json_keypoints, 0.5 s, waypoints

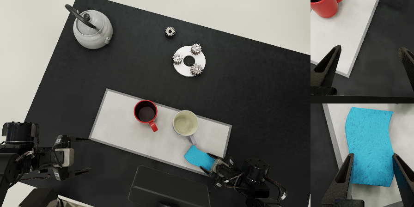R 276 -161 40, 20 72 -67, 96 -28 -1, 51. L 194 224 196, 26 -70 -67, -94 -34 0, 84. Camera 285 39 810, 19 6 -98, 29 -96 0
{"right": {"points": [252.3, -246.8, 119.7, 242.2, -150.7, 40.0, 310.7, -170.7, 39.2]}, "left": {"points": [162.9, 307.5, 276.8, 144.6, 205.8, 196.5, 242.5, 241.7, 196.5]}}

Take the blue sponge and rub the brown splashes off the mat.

{"right": {"points": [215.6, -97.2, 124.6, 233.2, -8.5, 44.1, 262.5, -20.1, 43.9]}, "left": {"points": [163.1, 307.7, 276.7, 144.4, 205.8, 196.5, 243.2, 241.9, 196.6]}}
